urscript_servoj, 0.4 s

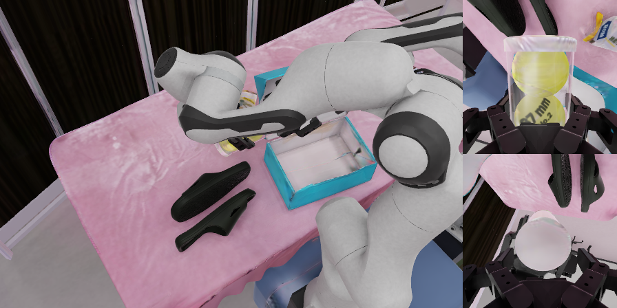R joints 32 -11 19 -137 103 161 5, 381 206 345, 29 79 -53, -95 16 -28, 85. L joints 81 -20 -60 -131 -38 93 -77, 410 261 285, -18 -50 -85, 93 -36 1, 68. Camera -154 637 1213, 48 -28 -84, -51 -86 0
servoj([0.5546, -0.1954, 0.3395, -2.3988, 1.7945, 2.8150, 0.0833]) # right
rq_move(1) # right
servoj([1.4055, -0.3440, -1.0428, -2.2843, -0.6692, 1.6203, -1.3398]) # left
rq_move(52) # left

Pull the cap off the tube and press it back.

servoj([0.5457, -0.1758, 0.3337, -2.3990, 1.8235, 2.8115, 0.0226]) # right
rq_move(172) # left
